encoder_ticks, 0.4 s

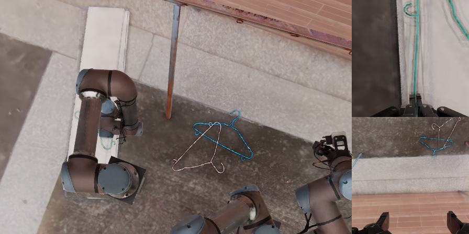R joints 45 -126 111 -94 -71 -41, 373 -365 1038, 46 1 -89, 0 100 1, 88. L joints 108 16 95 -201 -90 5, 301 544 45, 0 -1 -100, -24 97 -1, 4. Camera 54 78 2508, 15 6 -99, 37 -93 0
2558,615,3314,974,1242,1584,88,3282,2233,3130,-235,1020,2106,4

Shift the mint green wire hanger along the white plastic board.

2558,615,3314,974,1242,1584,88,3281,2234,3128,-235,1020,2104,22
